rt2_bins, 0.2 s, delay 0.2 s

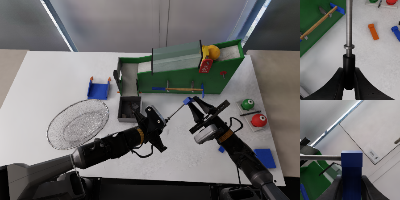R 282 -119 328, 73 67 14, 36 -55 75, 23. L 223 -13 249, 52 -56 -65, -78 -62 -9, 14. Camera 3 0 875, 46 5 -89, 6 -100 -2

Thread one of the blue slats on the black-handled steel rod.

0 126 132 123 128 128 128 224 128 128 128 128 128 128 255
